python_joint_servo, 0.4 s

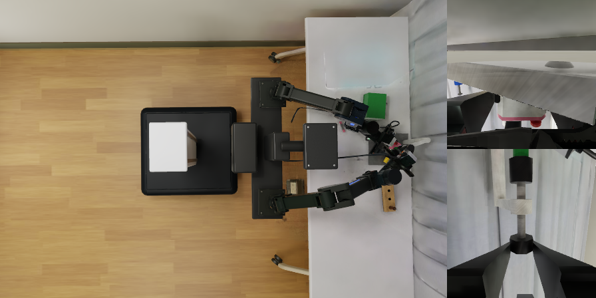R joints 16 122 75 36 -28 -3, 542 -1 271, 71 69 -17, -70 72 0, 28. L joints -21 160 81 70 14 1, 565 5 56, 83 -55 -13, 55 83 0, 68. Camera -266 -50 1983, 2 2 -100, 100 1 2
right.servo_j([0.279, 2.134, 1.310, 0.632, -0.485, -0.058])
right.gripper.move(0.028)
left.servo_j([-0.362, 2.787, 1.420, 1.229, 0.246, 0.023])
left.gripper.move(0.068)

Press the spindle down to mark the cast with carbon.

right.servo_j([0.279, 2.134, 1.308, 0.636, -0.483, -0.056])
right.gripper.move(0.016)
left.servo_j([-0.357, 2.785, 1.420, 1.223, 0.233, 0.021])
left.gripper.move(0.050)
